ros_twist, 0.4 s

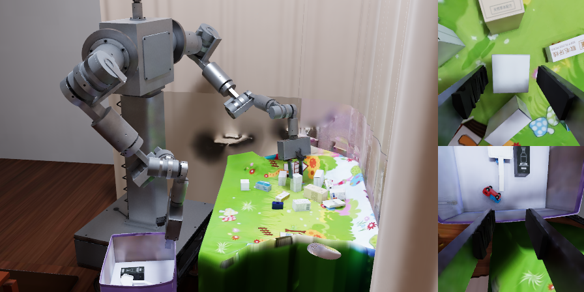R 323 -545 90, -26 10 -96, -38 90 20, 34. L 621 186 83, 15 -16 -97, -60 -80 4, 55. Camera 943 -1737 923, -32 88 -34, 94 34 0

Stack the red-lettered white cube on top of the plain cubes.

right_twist: {linear: {x: 0.000, y: 0.000, z: 0.000}, angular: {x: 0.00, y: 0.00, z: 0.00}}
right_gripper: {position: 0.034}
left_twist: {linear: {x: -0.103, y: -0.031, z: 0.165}, angular: {x: 0.00, y: 0.00, z: 0.00}}
left_gripper: {position: 0.055}
